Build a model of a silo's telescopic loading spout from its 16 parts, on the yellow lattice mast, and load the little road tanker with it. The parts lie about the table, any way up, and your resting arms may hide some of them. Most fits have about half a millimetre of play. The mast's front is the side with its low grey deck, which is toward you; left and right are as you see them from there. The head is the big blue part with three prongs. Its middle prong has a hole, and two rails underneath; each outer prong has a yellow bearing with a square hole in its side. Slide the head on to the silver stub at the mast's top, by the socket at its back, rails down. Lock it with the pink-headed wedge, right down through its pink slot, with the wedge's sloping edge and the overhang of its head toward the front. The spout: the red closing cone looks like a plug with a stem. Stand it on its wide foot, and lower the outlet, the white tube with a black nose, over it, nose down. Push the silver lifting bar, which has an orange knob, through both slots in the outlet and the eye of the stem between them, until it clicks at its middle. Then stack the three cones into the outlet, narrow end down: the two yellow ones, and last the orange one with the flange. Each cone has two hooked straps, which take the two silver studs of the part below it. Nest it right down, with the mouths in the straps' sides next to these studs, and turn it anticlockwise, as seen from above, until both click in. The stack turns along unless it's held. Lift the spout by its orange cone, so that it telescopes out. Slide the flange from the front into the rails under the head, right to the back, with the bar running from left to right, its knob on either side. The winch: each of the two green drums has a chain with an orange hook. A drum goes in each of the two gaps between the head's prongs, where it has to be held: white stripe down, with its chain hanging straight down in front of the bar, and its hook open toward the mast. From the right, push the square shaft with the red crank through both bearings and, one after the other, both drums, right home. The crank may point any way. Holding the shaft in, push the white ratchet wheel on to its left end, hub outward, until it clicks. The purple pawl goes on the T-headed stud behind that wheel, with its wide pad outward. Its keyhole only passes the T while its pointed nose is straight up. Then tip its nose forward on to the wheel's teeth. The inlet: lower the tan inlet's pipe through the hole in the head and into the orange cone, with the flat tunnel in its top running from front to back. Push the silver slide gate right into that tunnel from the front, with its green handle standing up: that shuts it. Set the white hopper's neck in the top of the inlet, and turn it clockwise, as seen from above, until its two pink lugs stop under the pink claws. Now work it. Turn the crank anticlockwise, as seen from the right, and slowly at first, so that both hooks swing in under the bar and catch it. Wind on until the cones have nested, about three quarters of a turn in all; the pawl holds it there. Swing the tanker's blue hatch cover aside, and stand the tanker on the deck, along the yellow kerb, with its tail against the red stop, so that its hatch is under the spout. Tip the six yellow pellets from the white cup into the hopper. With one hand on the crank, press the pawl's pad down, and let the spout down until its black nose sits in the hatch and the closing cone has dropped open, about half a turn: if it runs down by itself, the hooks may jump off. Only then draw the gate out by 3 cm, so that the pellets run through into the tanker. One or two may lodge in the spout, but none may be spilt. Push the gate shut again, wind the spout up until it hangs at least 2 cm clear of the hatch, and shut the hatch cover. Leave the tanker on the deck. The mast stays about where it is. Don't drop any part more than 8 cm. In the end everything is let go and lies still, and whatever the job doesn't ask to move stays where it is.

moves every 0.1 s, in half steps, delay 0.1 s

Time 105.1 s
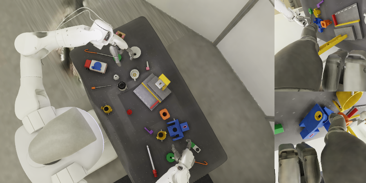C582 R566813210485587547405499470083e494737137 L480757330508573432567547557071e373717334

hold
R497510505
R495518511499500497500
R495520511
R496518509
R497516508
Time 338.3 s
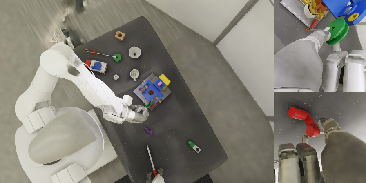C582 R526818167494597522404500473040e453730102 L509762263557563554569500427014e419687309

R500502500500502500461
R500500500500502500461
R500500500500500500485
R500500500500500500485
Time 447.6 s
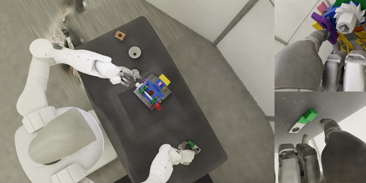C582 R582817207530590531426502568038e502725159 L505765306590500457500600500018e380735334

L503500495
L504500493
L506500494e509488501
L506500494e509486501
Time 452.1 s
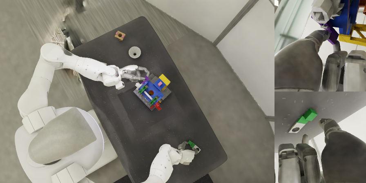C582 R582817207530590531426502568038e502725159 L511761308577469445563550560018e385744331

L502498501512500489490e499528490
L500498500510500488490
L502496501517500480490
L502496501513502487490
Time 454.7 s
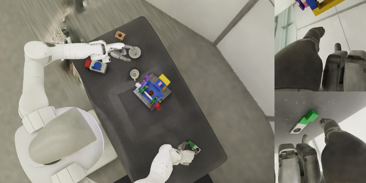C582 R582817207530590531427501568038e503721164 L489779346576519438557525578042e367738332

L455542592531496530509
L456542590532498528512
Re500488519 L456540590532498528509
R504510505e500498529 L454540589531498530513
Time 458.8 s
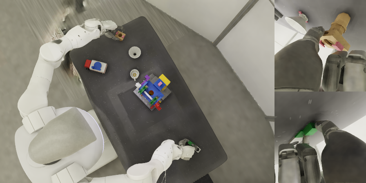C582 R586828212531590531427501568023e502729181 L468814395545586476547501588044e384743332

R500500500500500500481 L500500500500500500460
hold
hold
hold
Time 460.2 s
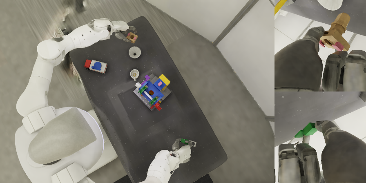C582 R567801218510589544404497527023e498699166 L491792381551580470553499585044e386736333

R435426522504452500490 L571434441497508491490
R435426522504450500490 L569432442497510491490
R436426521503450499490 L565432440497510491490
R436426521502450497490 L563430436495508492490
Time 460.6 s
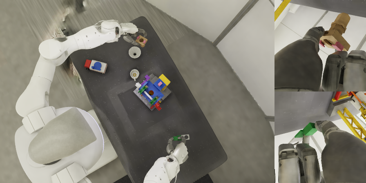C582 R553786223492588547401496490023e492688159 L506779369554576464558497581044e391734333

R435426522502450497490 L559430435497508493490
R435428522500450496490 L553428432499510494490
R435428522500450493490 L550428430497510493490
R435428520497452491490e469472475 L547426428497510493490
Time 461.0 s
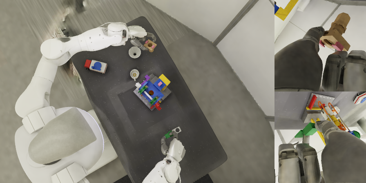C582 R539771227477588542411499454023e485679156 L518764355555572459563496578044e396730332

R435428520495452490490e469478470 L543428426499510494490
R465456513499474494490 L538428422499510497490
R492488505 L535428420499510497490
Re505514474 L530428417499512497490
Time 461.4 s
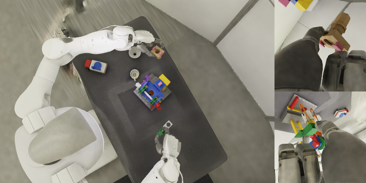C582 R529760230472590533426502433023e480675152 L527749339554570454568495573044e400726331

Re506520468 L525432414500512500490
L518436409502510501490
L513438406502510501490
L504448402502510504490
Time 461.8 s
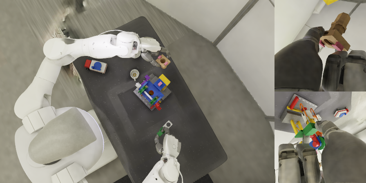C582 R529760230472590534426502433023e481678148 L531735321551571450573495568044e405721329

Re506518476 L495456397506508506490
Re507522471 L481478397508506510490e503460495
L471496398510504514490e499454494
L460532419514498516490
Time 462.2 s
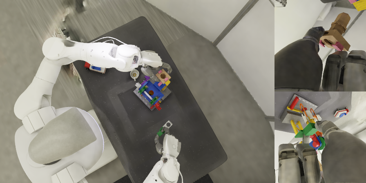C582 R529760230472590533426502433023e482680145 L529729299543576451577497563044e406714328

L453560433515492514490
Re504518479 L453584462513488513490
Re506522476 L457586482514486511490
L475552491507490507490e499436476
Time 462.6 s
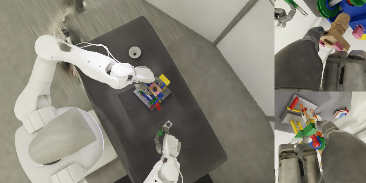C582 R529760230472590533426502433023e482682143 L519744287537585461573499568044e404703326

L495504497e500472488
L503496499
hold
hold
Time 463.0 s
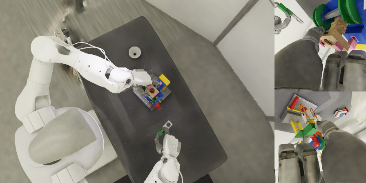C582 R529760230472590533426502433023e482683142 L517747286536586464571499570044e404696324

hold
L500502500
L500506500
L499506502e501476487
L501506503e502468482
L503502499
L500506500
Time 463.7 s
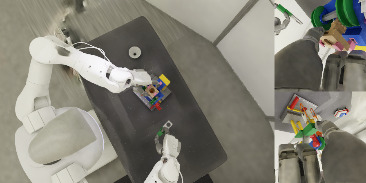C582 R529760230472590533426502433023e482683142 L517749287536586464571499570044e404692322

L500508500
L500508500e506468480
L500506500e507460474
L500504500
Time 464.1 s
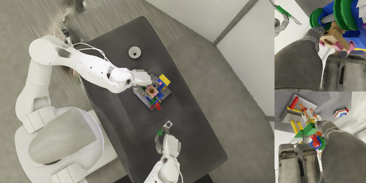C582 R529760230472590533426502433023e482683142 L517751287536586464571499570044e405690320

L500506500
L502508501
L500508500e507476478
L500506500e507468474
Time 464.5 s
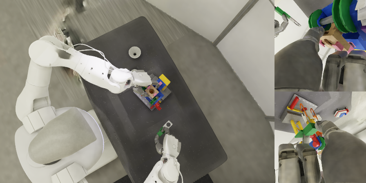C582 R529760230472590533426502433023e482683142 L517752287536586464571499570044e406687318

L500504500
L500508500
L500508500
L500508500e506484483
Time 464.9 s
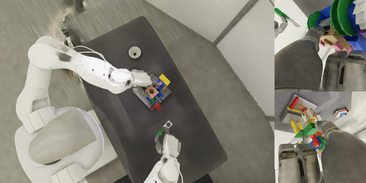C582 R529760230472590533426502433023e482683142 L517753287536586464571499570044e407684315

L500508500e509480479
L500506500
L500506500
L500506500
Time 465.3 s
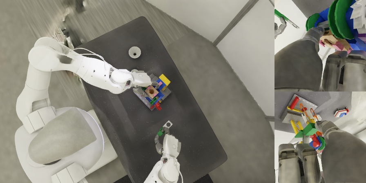C582 R529760230472590533426502433023e482683142 L517755287536586464571499570044e408682313

L500508500
L500508500e507488485
L500508500e509486482
L500504500
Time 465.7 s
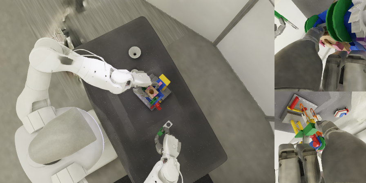C582 R529760230472590533426502433023e482683142 L517756287537586464571499570044e409681311

L500500500
hold
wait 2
L500502500500500500517
L500502500500500500517
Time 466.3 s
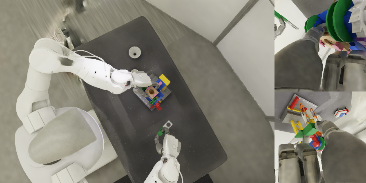C582 R529760230472590533426502433023e482683142 L517756286537586464571499570044e410680310

L500500500500500500516
hold
hold
hold
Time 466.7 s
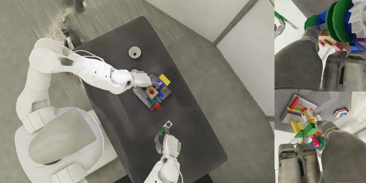C582 R529760230472590533426502433023e482683142 L517756287537586464571499570054e409680311

hold
L488474511
L477448521
L470454550491486499500
Re504516483 L466472571482472498500
Re503520481 L464500589478460498500
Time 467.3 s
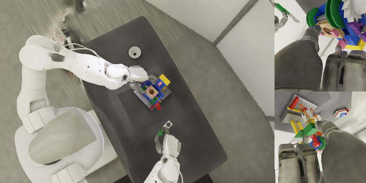C582 R529760230472590533426502433023e482683141 L512749294539584463566502575054e401678313

L463522598474454495500e457514527
L462542595474456495495e468520524
L466550590476458496495
R485488531499496494490e503504502 L466562585476460496491
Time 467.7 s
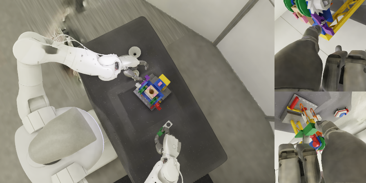C582 R529760230472590533426502433023e483685139 L505754313553576463540516590054e392682320

R469476559496490488490e506496516 L466568583478462498493
R461462560497492491490 L468574579478462498491
R459452557495494492490 L469576578478464498494e498542522
R457446551497496493490 L470578576479464499491e499544521
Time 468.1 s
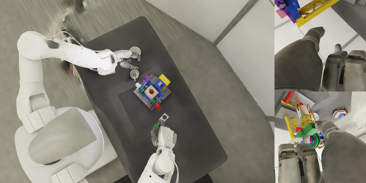C582 R522754241477592530429505429023e483684142 L498769331565569468514531594040e389692326

R455448547499496494490e496492502 L471578574481466497494
R451450547498498496490e501502498 L470582571481466497491
R448454547 L469582573479466499494
R442472548499502502490 L469582573479466499500
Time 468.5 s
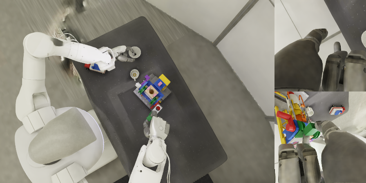C582 R512743251479594528431506428023e482681144 L492785347574563476491545589026e388703331

R439488551501504503490 L469582573479466499500
R446522546503506507490e527522517 L469580573479464499500
R453550539503508509490e540538516 L468578572481464497500
R466570526505508510490 L468576575481464497500
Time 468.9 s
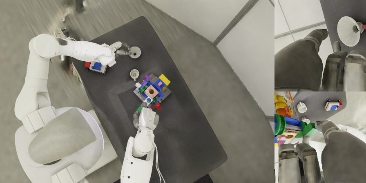C582 R501744262477593530428504431023e484680149 L485802363580559487470558576025e389714333

R474576521506506509490 L467574576478464498500
R488548511503504507490 L482542543487480499500
R496514502 L495514508
hold
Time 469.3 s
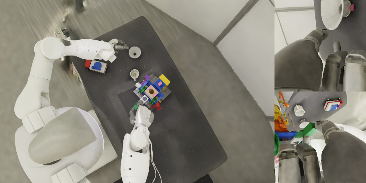C582 R496755265473590533425502434023e489685153 L480813374582557496458566562025e391722333

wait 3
R502498504
R504498505
R505498503
R505498503499498502490
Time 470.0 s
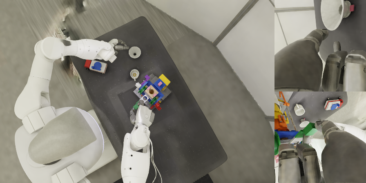C582 R497755266473590534425503434023e489685154 L480813374582557496458566562025e391722333

R505500503
R504500505
R504500505
hold
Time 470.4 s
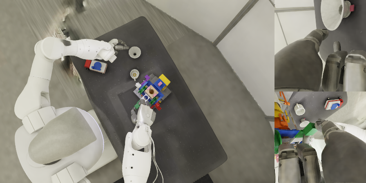C582 R498754266473590533425502434023e489685155 L480813374582557496458566562025e391722333

R502500504
R504500505
R504500505
R504500505
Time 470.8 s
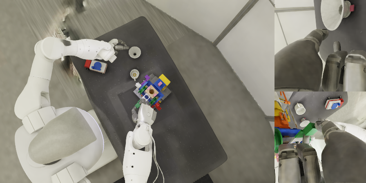C582 R499754267473590533425502434023e489685156 L480813374582557496458566562025e391722333

R506500506
R506500506
R505502503
R505502503
